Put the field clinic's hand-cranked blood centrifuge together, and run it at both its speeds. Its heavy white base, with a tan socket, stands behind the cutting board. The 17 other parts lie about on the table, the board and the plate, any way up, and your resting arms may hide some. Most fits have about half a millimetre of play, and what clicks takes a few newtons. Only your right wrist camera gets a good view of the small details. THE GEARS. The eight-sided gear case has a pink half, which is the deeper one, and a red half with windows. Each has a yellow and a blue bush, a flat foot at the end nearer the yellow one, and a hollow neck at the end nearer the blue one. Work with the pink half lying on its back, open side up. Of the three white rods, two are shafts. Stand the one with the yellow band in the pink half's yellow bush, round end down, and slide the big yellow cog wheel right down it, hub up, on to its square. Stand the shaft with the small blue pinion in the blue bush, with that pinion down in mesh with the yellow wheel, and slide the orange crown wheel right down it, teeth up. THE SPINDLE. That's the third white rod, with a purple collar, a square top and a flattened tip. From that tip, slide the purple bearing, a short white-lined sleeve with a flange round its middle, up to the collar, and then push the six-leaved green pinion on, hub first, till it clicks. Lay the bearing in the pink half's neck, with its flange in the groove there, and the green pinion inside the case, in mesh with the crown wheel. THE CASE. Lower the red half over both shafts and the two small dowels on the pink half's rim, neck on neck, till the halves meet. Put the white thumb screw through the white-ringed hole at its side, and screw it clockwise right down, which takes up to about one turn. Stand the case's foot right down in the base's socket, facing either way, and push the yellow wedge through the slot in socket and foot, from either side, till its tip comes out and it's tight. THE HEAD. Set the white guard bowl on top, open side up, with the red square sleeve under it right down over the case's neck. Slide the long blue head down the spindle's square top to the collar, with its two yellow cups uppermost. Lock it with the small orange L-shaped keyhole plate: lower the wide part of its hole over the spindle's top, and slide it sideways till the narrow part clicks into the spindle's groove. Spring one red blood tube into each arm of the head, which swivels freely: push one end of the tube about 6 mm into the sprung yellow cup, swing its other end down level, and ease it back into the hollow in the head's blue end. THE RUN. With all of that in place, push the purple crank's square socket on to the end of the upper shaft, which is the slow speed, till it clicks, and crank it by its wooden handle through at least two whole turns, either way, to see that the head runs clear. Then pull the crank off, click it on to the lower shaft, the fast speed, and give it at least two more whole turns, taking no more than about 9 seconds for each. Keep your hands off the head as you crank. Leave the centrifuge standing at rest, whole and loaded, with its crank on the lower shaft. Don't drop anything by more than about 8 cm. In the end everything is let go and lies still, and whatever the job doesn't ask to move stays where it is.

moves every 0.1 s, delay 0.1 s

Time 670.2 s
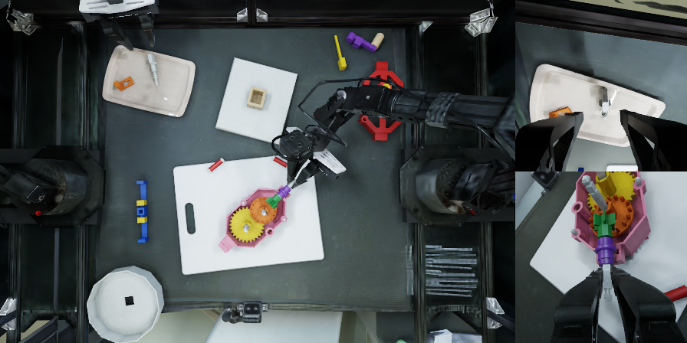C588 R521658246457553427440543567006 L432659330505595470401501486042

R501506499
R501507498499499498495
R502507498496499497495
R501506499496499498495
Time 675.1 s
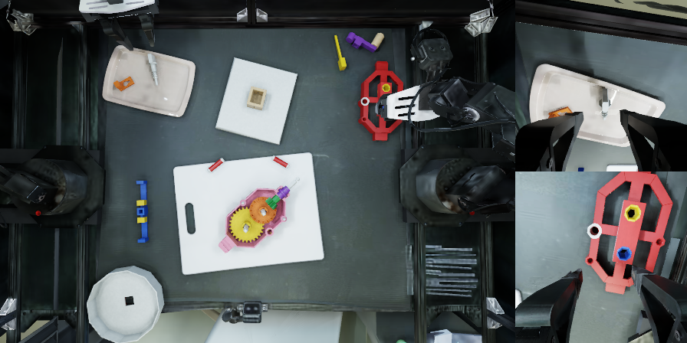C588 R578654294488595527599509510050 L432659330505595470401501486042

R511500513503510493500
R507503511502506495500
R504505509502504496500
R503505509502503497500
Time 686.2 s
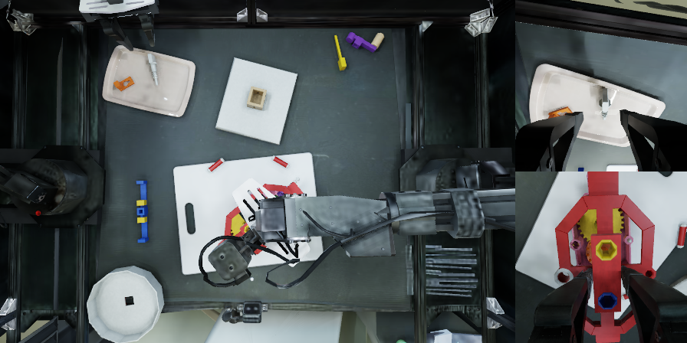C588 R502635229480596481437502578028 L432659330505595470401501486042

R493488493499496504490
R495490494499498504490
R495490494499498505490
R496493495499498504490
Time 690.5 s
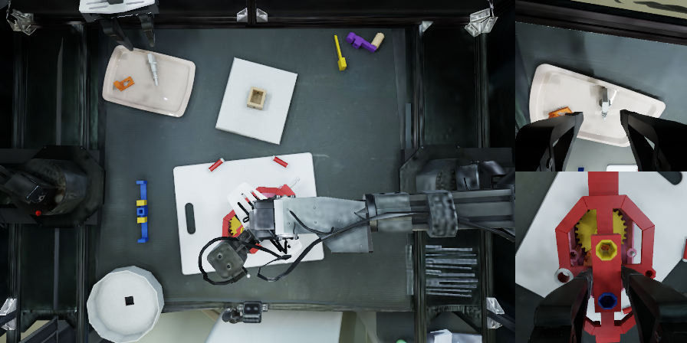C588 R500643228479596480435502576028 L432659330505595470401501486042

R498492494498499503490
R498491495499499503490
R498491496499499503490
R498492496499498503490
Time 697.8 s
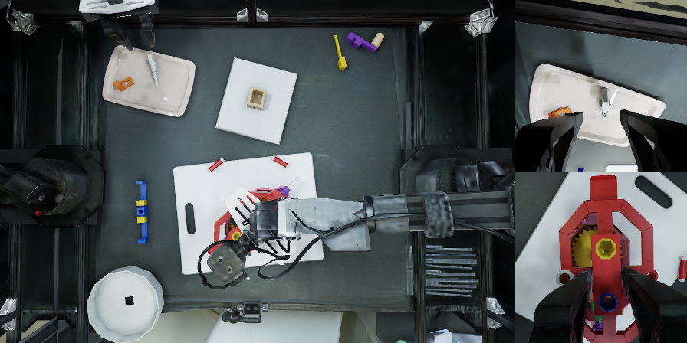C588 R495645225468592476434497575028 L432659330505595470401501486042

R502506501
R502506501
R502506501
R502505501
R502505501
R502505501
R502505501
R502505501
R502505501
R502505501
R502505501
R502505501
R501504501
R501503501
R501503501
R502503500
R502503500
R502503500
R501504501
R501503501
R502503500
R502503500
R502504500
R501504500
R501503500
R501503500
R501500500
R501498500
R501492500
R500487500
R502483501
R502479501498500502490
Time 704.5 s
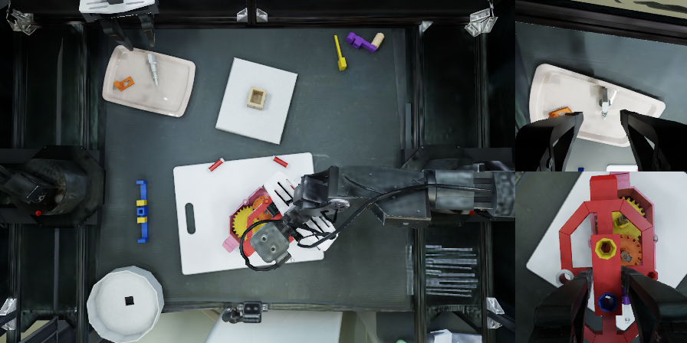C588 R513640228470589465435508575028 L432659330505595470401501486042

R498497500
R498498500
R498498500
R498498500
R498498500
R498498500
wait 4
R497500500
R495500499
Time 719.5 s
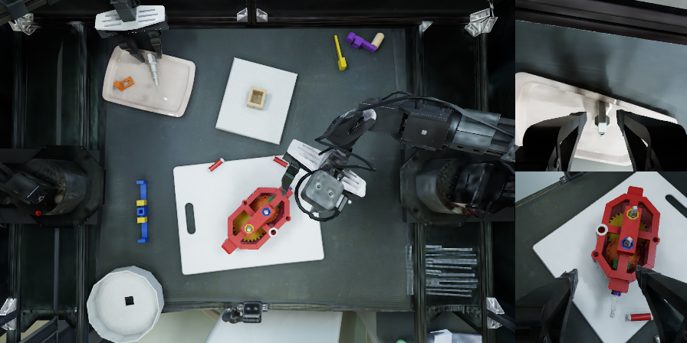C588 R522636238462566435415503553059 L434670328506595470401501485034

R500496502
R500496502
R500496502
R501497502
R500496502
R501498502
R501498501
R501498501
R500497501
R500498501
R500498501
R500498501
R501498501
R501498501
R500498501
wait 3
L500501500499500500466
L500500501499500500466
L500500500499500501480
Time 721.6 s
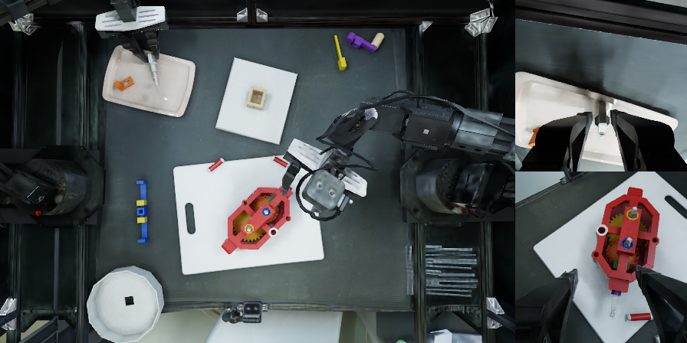C588 R522635238461566435415503553059 L434670328506595470401501485014

L500499502500500500492
L500499503501500500492
L501499503501500500492
L500499503
L501499503
L500499503
L500499503
L500499503
L501499503
L500499503
L500499503
L500499503
L500499503
L500499503
L500499503
L500499503
L500493503
L501488502
L501475502
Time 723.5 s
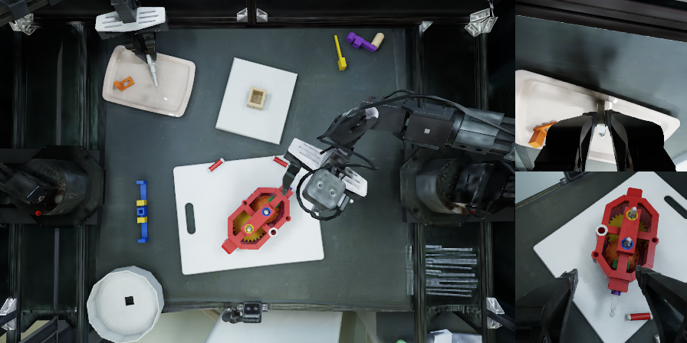C588 R522635239461566435415502553059 L434670327505595468401499484008

L503463503503501499492
L507457500508502497492
L511459495512504497492
L516466484515505497492
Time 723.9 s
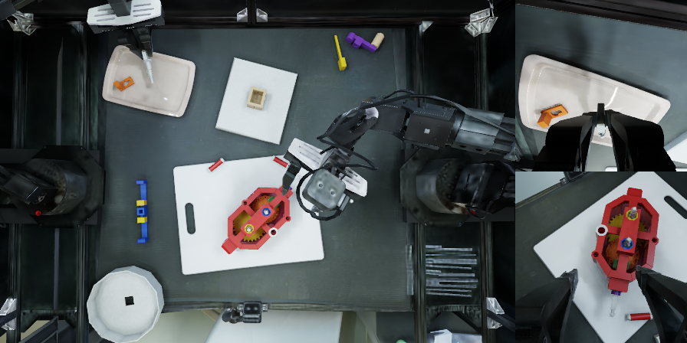C588 R522635239461566435415502553059 L435661326505596472401501486008

L520473476517506497492
L518481478514505497492
L518483477513504497492
L518484474513504498492
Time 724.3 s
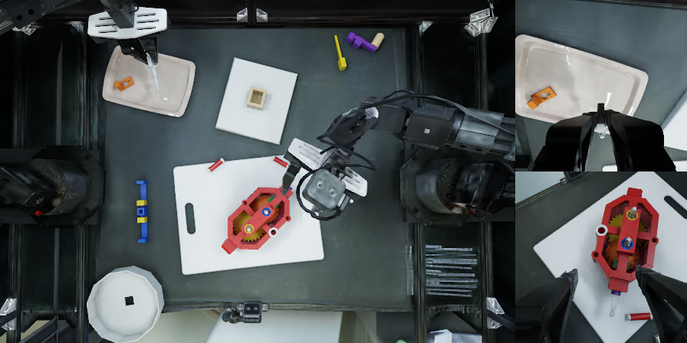C588 R522635239461566435415502553059 L441653318506599488400505492008

L521483471513505497492
L516488479509504498492
L515489480509503498492
L516489478510503499492
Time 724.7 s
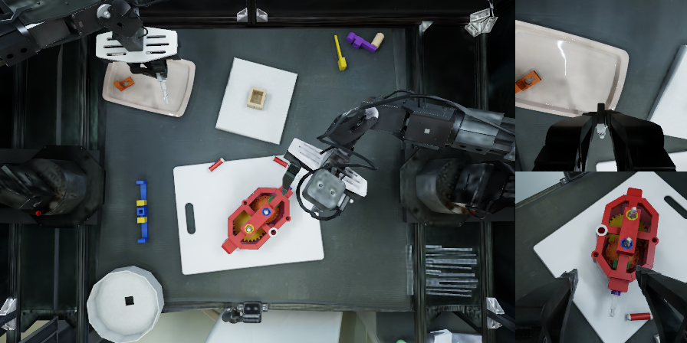C588 R522635239461566435415502553059 L448649309507600500400507497008

L522486471511505498492
L517490478508504498492
L516490480508503498492
L516490478508502499492
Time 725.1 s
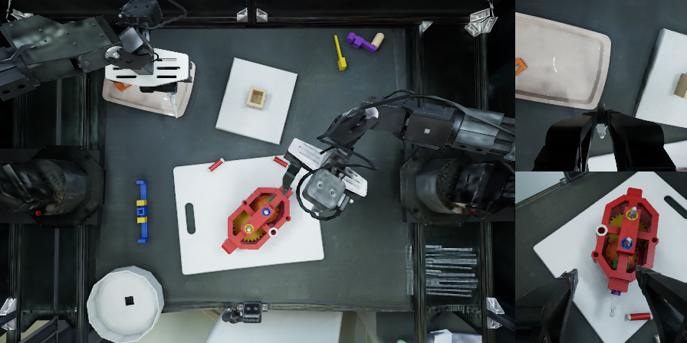C588 R522635239461566435415502553059 L455646300509599510400509501008

L522488471510504499492
L516491478507504499492
L516491479507504499492
L517491478508503498492
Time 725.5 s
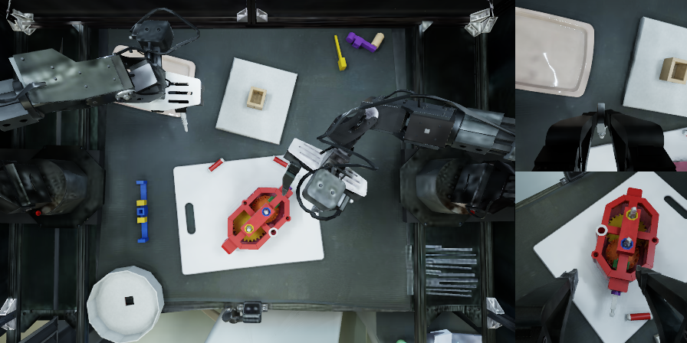C588 R522635239461566435415502553059 L461643291510598518401509505008

L522489471510504498492
L517491478507504499492
L517490480507504499492
L520488480508503498492
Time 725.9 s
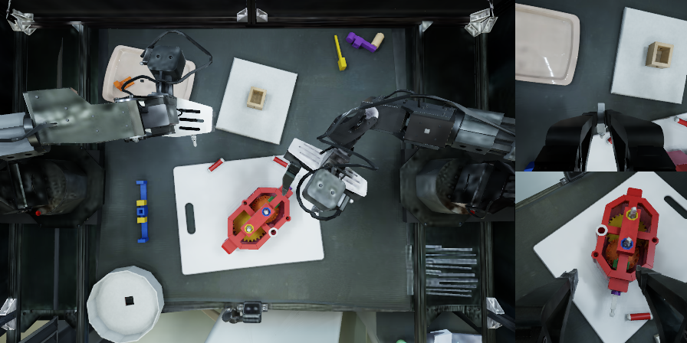C588 R522635239461566435415502553059 L467641282512596526401509509008

L526487472510504498492
L520491479507503499492
L521491480507503499492
L523490479508502498492
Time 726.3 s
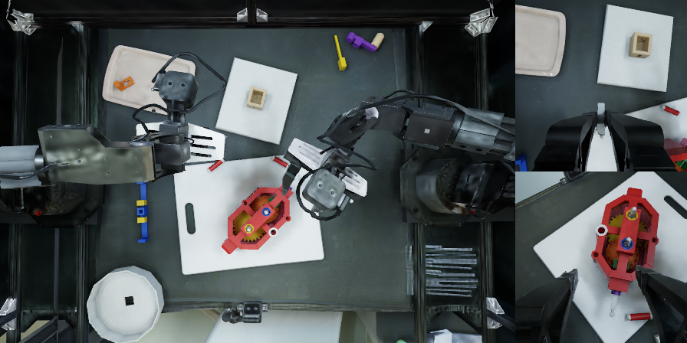C588 R522635239461566435415502553059 L473639273514593533401510513008

L527489471510504498492
L520491478508504499492
L520490479508503499492
L523490479509502499492
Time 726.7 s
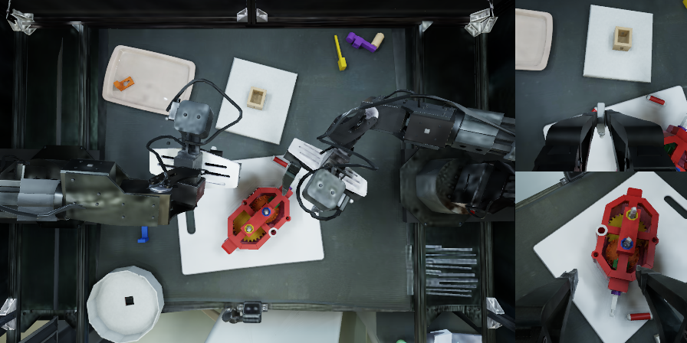C588 R522635239461566435415502553059 L480637264516590541402510517008

L527489471510504498492
L520492478507504498492
L520491478507503498492
L524490478509502498492
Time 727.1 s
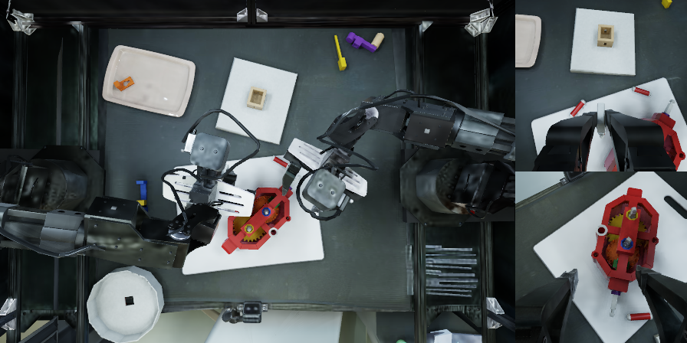C588 R522635239461566435415502553059 L486635255518586548403509521008

L527489471511503498492
L520491477508503498492
L520491478508503498492
L524490478510503497492
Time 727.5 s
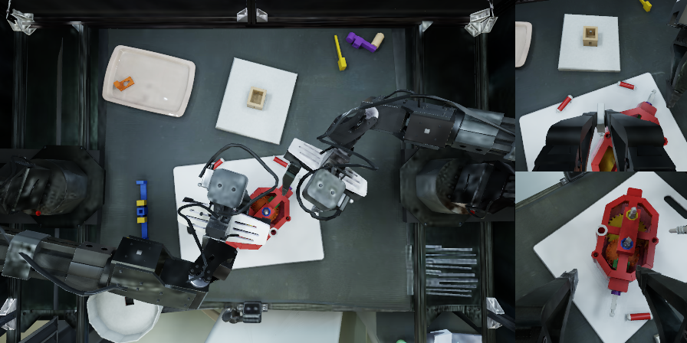C588 R522635239461566435415502553059 L493633246521581555404507525008

L527490471512504497492
L519491477509503497492
L519491477510503497492
L523490476512503497492
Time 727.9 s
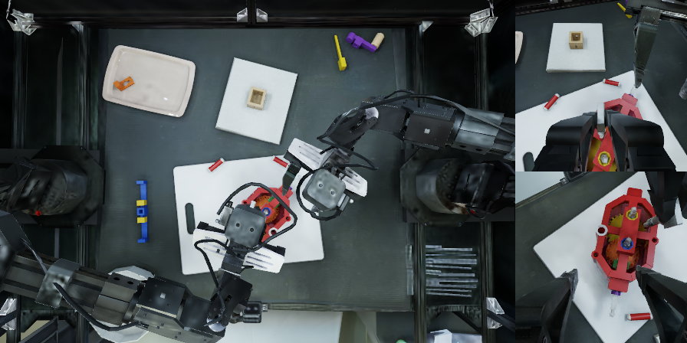C588 R522635239461566435415502553059 L500632236524573564405505530008

L525490472514504497492
L517491480509503497492
L515492484510504497492
L516493487511504497492
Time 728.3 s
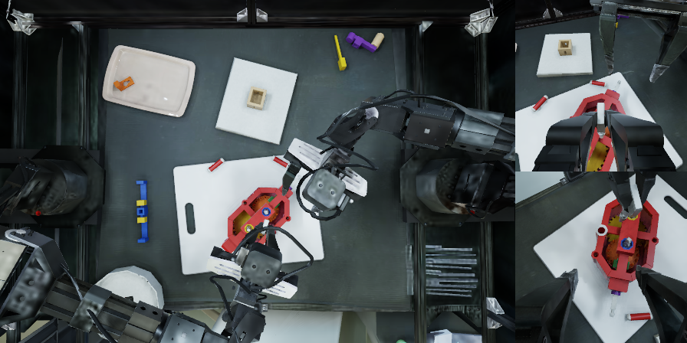C588 R522635239461566435415502553059 L506632228528565570406503534008

L516494487511504497492
L512492487509503497492
L510495491507503498492
L508497495506502498492
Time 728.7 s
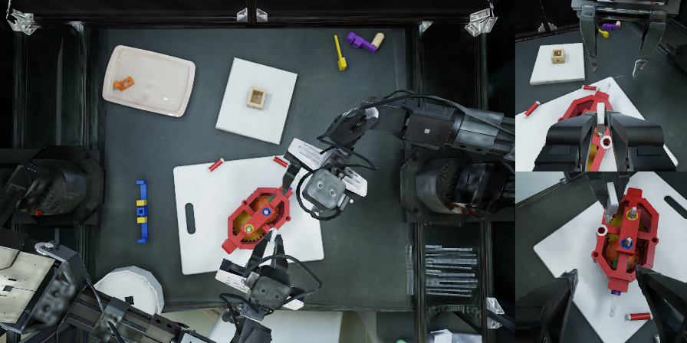C588 R522635239461566435415502553059 L510633224532557576407501538008

L507499497505502498492
L506497497505501498492
L505497499503501498492
L503499500
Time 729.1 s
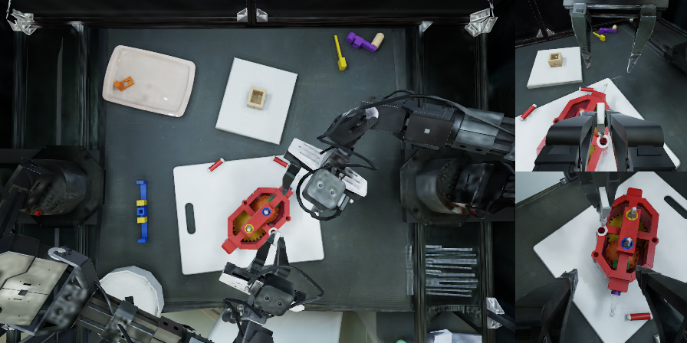C588 R522635239461566435415502553059 L511635223533553578408498540008

L503499500
L502499502
L502498502
L501496502
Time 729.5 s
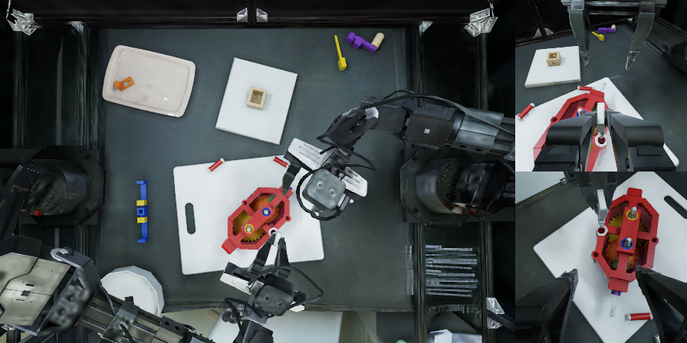C588 R522635239461566435415502553059 L512636222534553578408500540008

L501496502
L501495502
L501495502
L501495502
L501496502
L501497501
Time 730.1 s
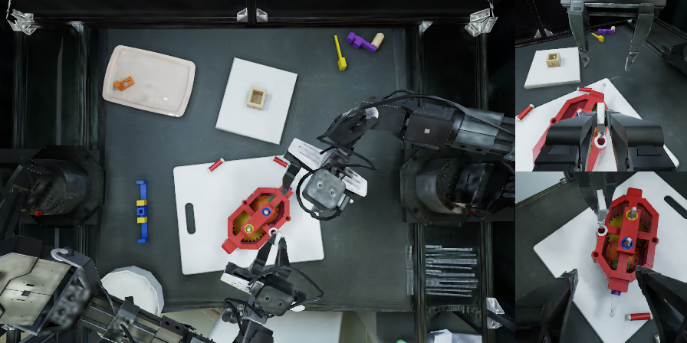C588 R522635239461566435415502553059 L512635223534552578408500540008

L501498501
hold
L500497501
L500497501
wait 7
L500500500
L500500499
L500502499
L500504499
L499507499
L499509498
L499510498
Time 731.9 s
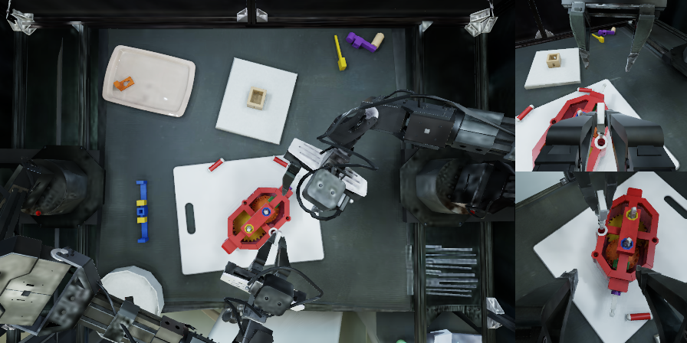C588 R522635239461566435415502553059 L512636223534551579408500540008

L500511498
L500511498
L500512498
L500513498
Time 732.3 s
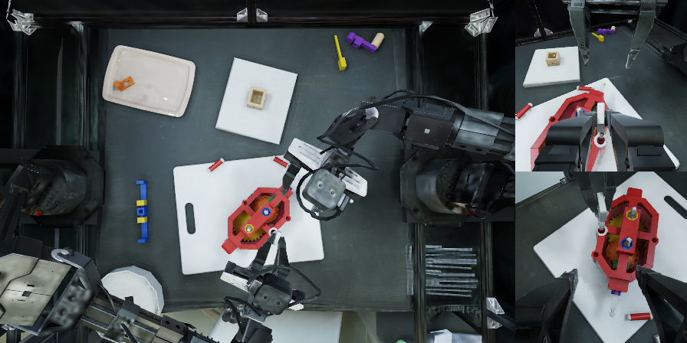C588 R522635239461566435415502553059 L512637222534552578408501540008

L500513498
L500512499
L500510499
L499509499
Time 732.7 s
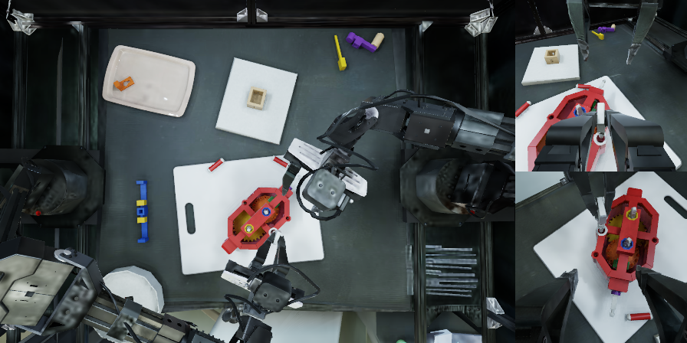C588 R522635239461566435415502553059 L512639222535552578408501540008

L499507499
L500506499
L500506498
L500506498
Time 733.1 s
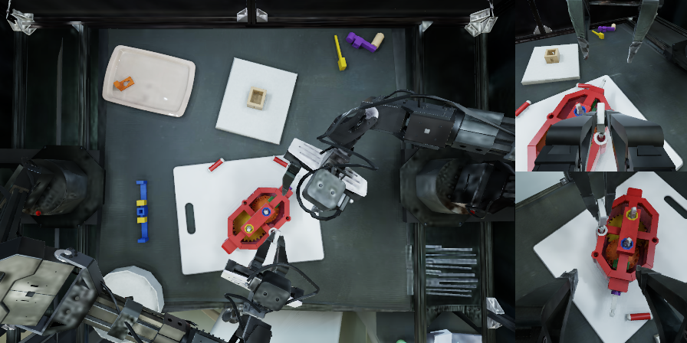C588 R522635239461566435415502553059 L512640222534552579408500540008

L500506498
L500506498
L500506498
L500504499
L500502499
hold
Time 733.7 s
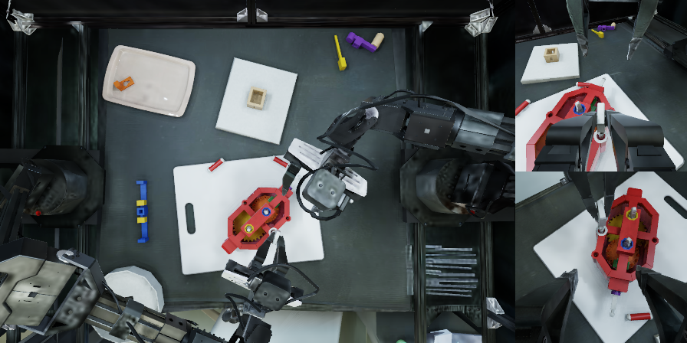C588 R522635239461566435415502553059 L512641222534551579408500540008

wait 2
L500501500
L500502500
L500504500
L500505501
L500507501
L500507501
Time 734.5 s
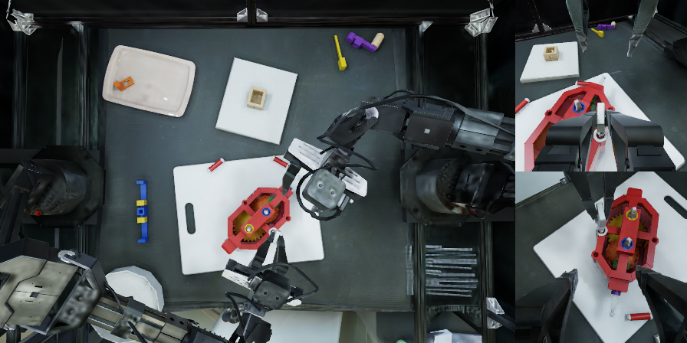C588 R522635239461566435415502553059 L512642222534551578408500540008

L500508501
L500509501
L500511502
L500511502
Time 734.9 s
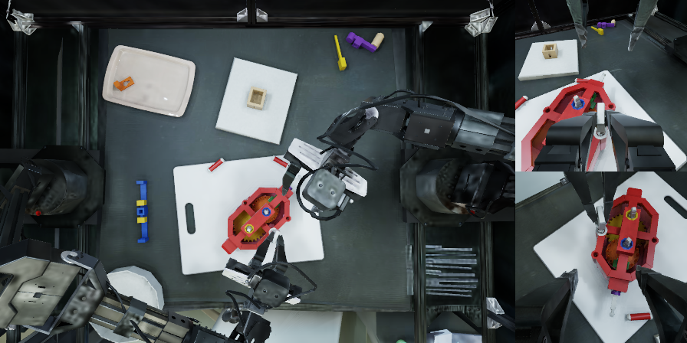C588 R522635239461566435415502553059 L512645222535551578408500540008

L500507502
L500507502
L500508502
L500507502
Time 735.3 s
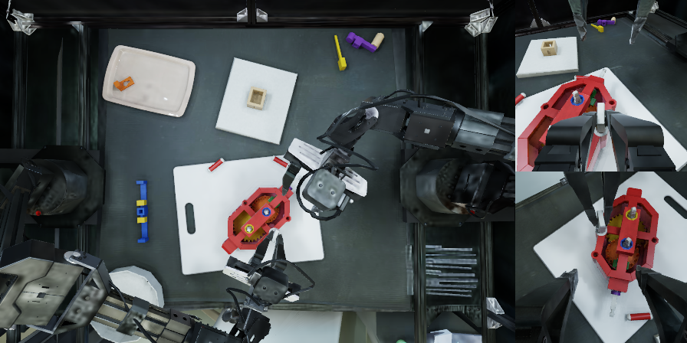C588 R522635239461566435415502553059 L512647222535551578408500540008

L500506502
L500506502
L500505502
L500503502
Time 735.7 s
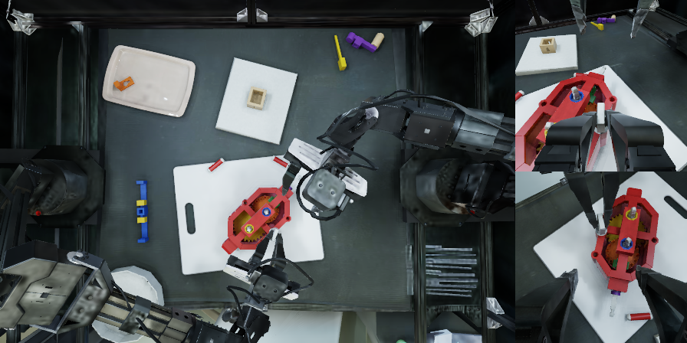C588 R522635239461566435415502553059 L512649222535551578408500540008

L500502502
L500502502
L500502502
L500502502
L500502502
L500501502
hold
L500502501
hold
L500501501500500500514
hold
L500499501500499500515
L501498501500499500506
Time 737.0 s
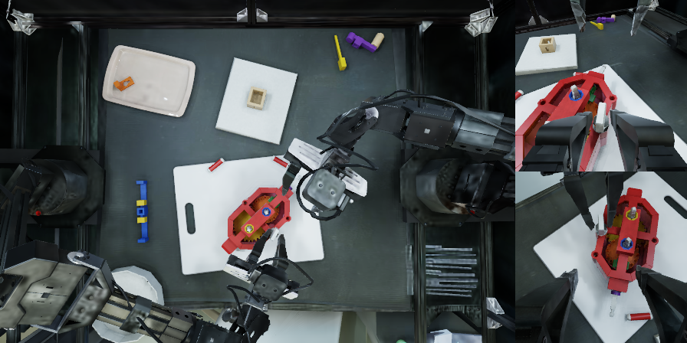C588 R522635239461566435415502553059 L512650222535551578409500541022

L498492495
L496485490
L489480481498502500500
L482476475498504501500
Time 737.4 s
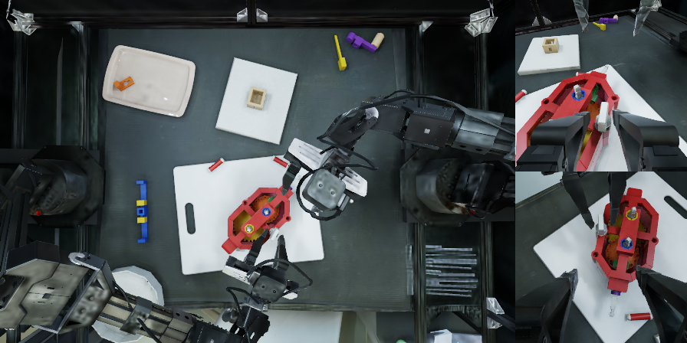C588 R522635239461566435415502553059 L510650221533551579408499539025

R499502497504499497500 L472477475496508502500
R496502494508498496500 L463483480495510504500
R495502491509497496500 L466488486495509504500
R494502489511496496491 L465493489495510504505
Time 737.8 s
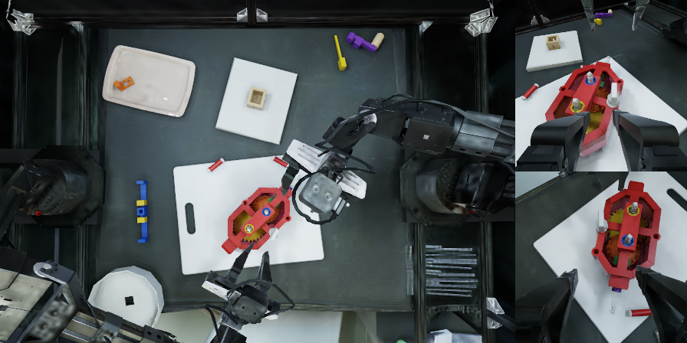C588 R522636238464570438415504553059 L501646213538555574412496548025

R493503490512496496491 L462496491494511504505
R492503489513496495494 L459498490494512505500
R493503492510496497500 L471497492495508503500
R494504492510496496492 L471498493495508504500
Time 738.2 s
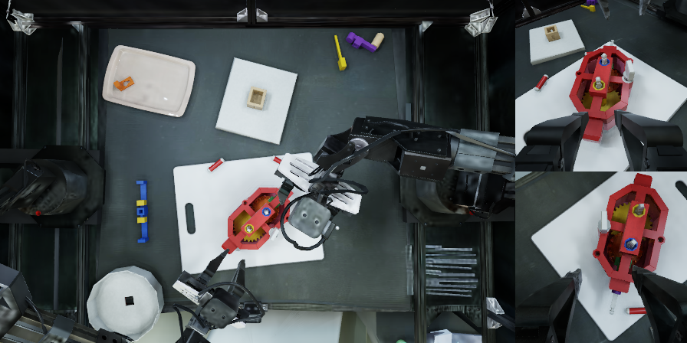C588 R520637234471580448413502550051 L487646209544562565420494560029

R493504492511497495492 L466500493495509505500
R492505489513496494500 L461500492494511505500
R493503491510496497500 L470500491496509504500
R493503492510496497493 L470500492496509504500
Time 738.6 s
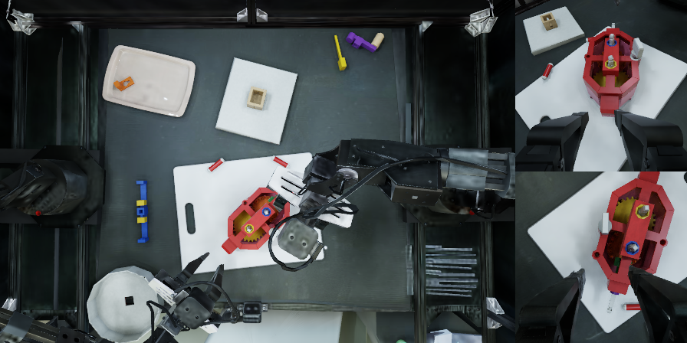C588 R518638231478588458412501547043 L476646207547568556427494568029

R493504492511497496493 L466502493496510506500
R492504490513496495495 L460502491495512506500
R494503490509496496500 L470501492497509505500
R493502491510496496500 L470502493497509505507
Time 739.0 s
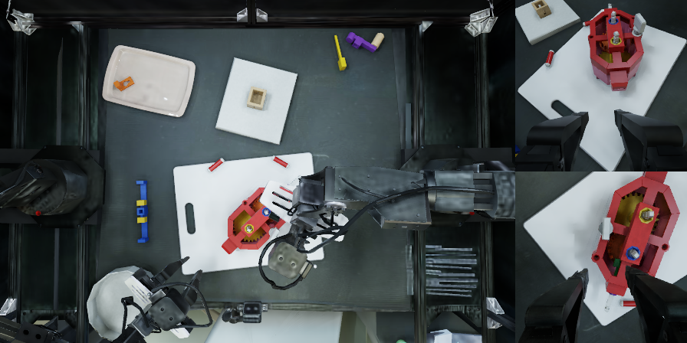C588 R517639229483593467411500545037 L466647205549573549435493575029

R492502492511497496500 L466504494496510506507
R491503489513496495500 L460504492495512506500
R493502491509496497500 L470503493497509505500
R494502491510496497500 L470503492497509505500
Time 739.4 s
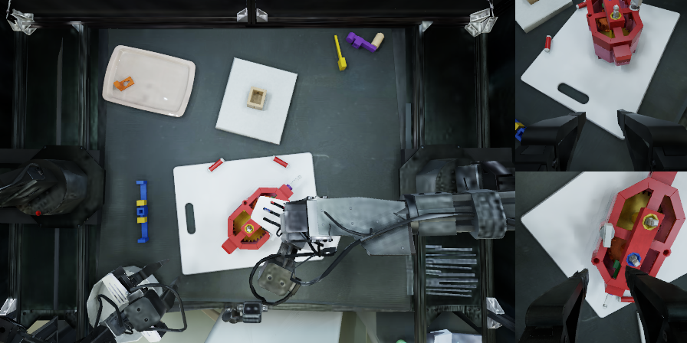C588 R515640226490597478410501543036 L455648202549578539444494583036

R493502492511497496500 L466504493497510506500
R492503489513496495500 L459505491496512507500
R493502490509496497500 L469504493497509505500
R494503492508497498500 L469505494497509505500
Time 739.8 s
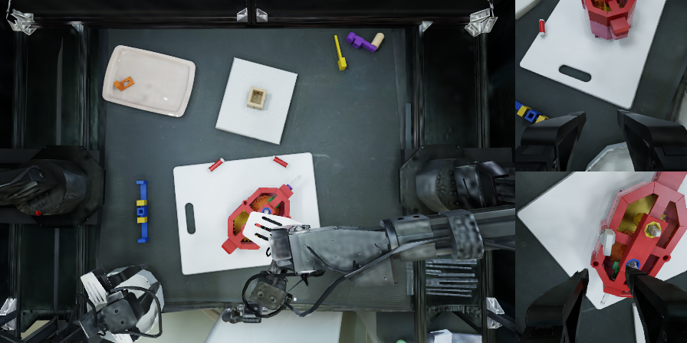C588 R514642222497600491408501539036 L442649199549583529456495590036

R493504495507498498500 L465506494497510506500
R493506494508498497500 L459506492496513507500
R495503494506498499500 L469505494497509505500
R496503496503498500500 L471505494498509505500
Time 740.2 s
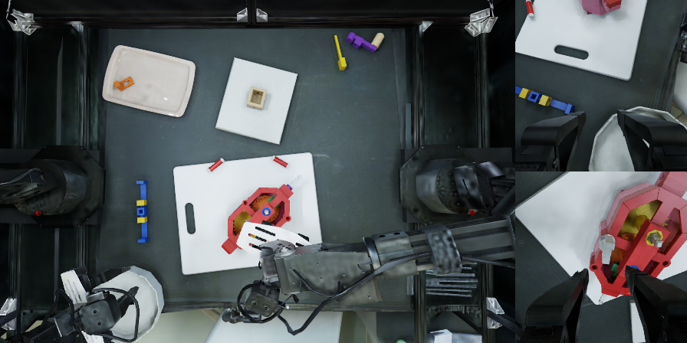C588 R513643221501600498408502539036 L432650197547586520465497594036

R496503498 L471506495498508506500
R496504499 L469506494498509506500
R496503499 L473505495498508505500
R497502500 L481505497499506503500
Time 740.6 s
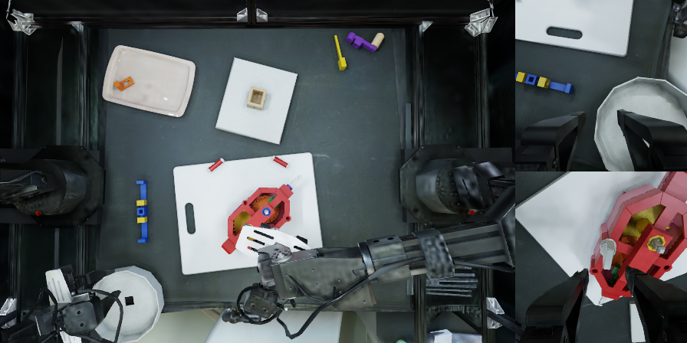C588 R513645221502600499408502538036 L423651195544589512474500597036

R498502500 L486507498500505503500
R498501500 L488508498500504503500
L490509498500504502500
L490508499500503502500
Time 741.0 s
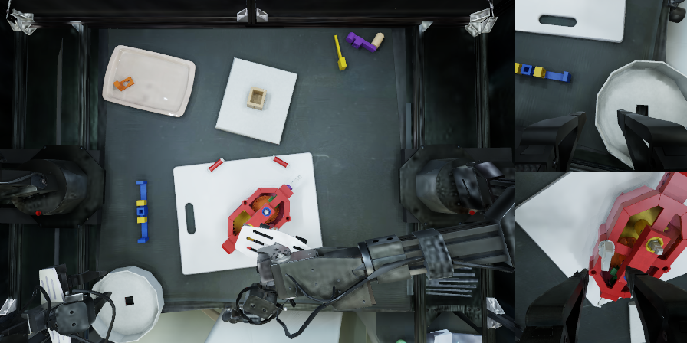C588 R512645221501600499408502538036 L418653194542591508480501598036

L492507499500503502500
L496508500
L499509500
L500510501
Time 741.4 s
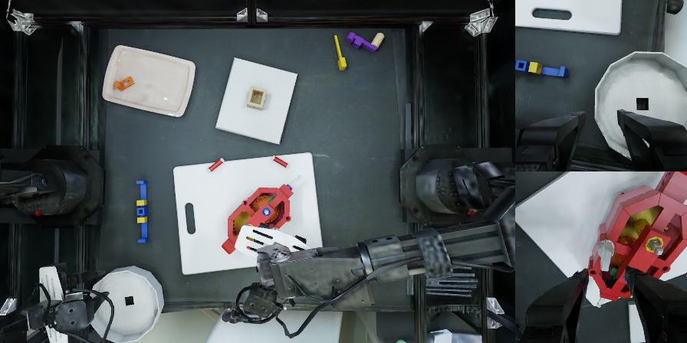C588 R512645221501600499407501538036 L416654193541591505482502598036

L500508501
L500506502
L500505502
L501504501
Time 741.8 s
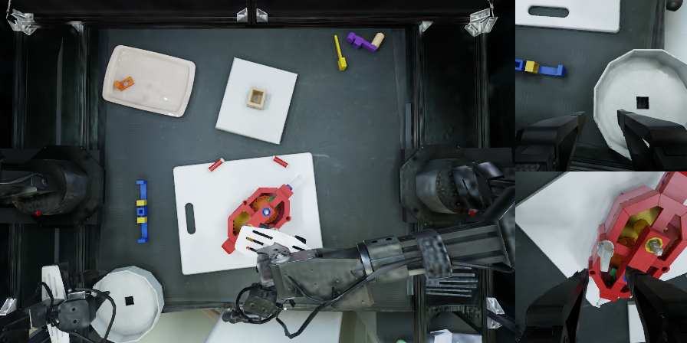C588 R512645221501600500407501538036 L416656193541591505483502599036

L501504501
L500504502
L501504502
L501504502
L500504502
L500504502
L500504502
L500504502
L500504502
L501503502
L501502501
L501501501
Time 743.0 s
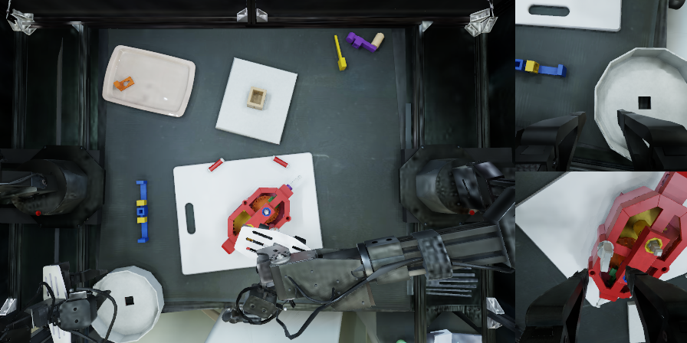C588 R512645221501600500407501537036 L416656193541591506483501599036

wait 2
R501503500501502500500
R500504499500504500500
R500509500500507500500
R500512500500509500500
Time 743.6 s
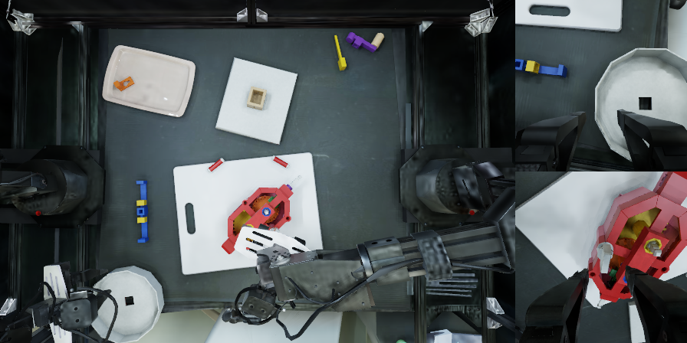C588 R511646220500600499409500541036 L416657194541591506483501599036

R501512500501508499500
R502512501501507499500
R503512501501507499500
R503512502501506499500
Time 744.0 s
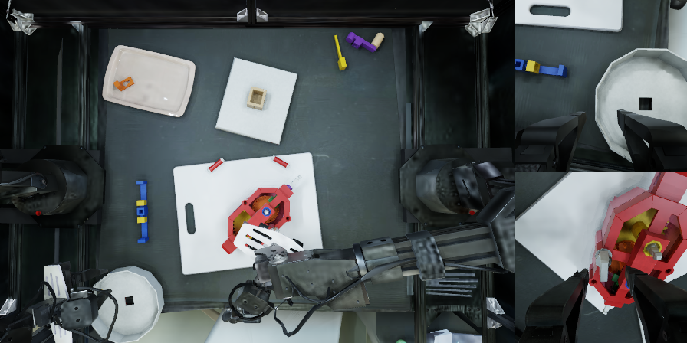C588 R511648220499600499413500549036 L416657194541591506483501599036

R503509501501504499500
R503506502
R503505502500501499464
R504505502500500498464
